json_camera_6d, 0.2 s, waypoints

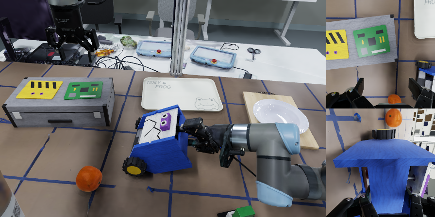R 59 89 693, -80 5 59, -44 -72 -53, 61. L -278 -156 693, -4 76 65, 100 7 -2, 88. Camera 642, 4 -76 -65
{"right": {"position": [0.059, 0.089, 0.693], "rotation": [-0.400, 0.690, -0.604, -0.441, -0.722, -0.533], "gripper": 0.061}, "left": {"position": [-0.278, -0.156, 0.693], "rotation": [0.065, -0.647, 0.760, 0.997, 0.074, -0.022], "gripper": 0.088}}

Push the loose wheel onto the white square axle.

{"right": {"position": [0.043, 0.081, 0.688], "rotation": [-0.380, 0.722, -0.578, -0.553, -0.678, -0.484], "gripper": 0.022}, "left": {"position": [-0.278, -0.156, 0.693], "rotation": [0.065, -0.647, 0.760, 0.997, 0.074, -0.022], "gripper": 0.088}}
